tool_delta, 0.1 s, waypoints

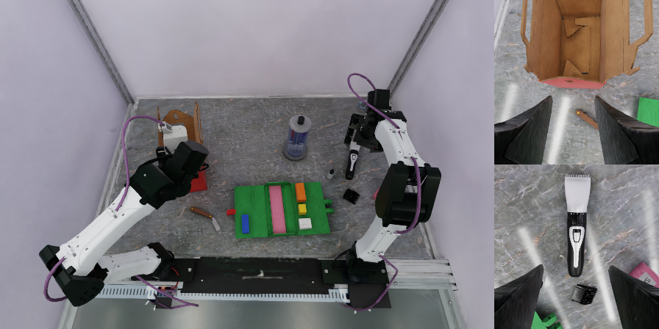R 367 842 550, 16 89 42, 94 -1 -34, 74. L -223 708 408, -24 54 80, 97 12 21, 46. Camera 970, -3 87 50, 100 4 0

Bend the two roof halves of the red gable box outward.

R500500499501500499501 L483474504492495497501
